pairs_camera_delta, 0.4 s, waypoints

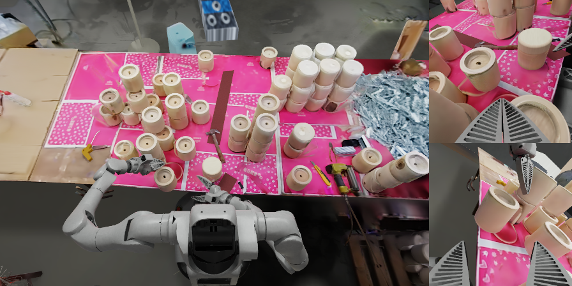R -110 258 1458, -77 -21 60, 22 -97 -6, 118. L -306 122 1460, 56 1 83, 43 85 -30, 0. Camera 1525, 0 -47 -88

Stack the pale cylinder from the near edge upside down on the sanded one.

R: position x=-85 y=-3 z=+15 rotation rx=-22.2 ry=-6.5 rz=+15.7 grip=+2 | L: position x=-57 y=+25 z=+2 rotation rx=+0.1 ry=-2.5 rz=+0.9
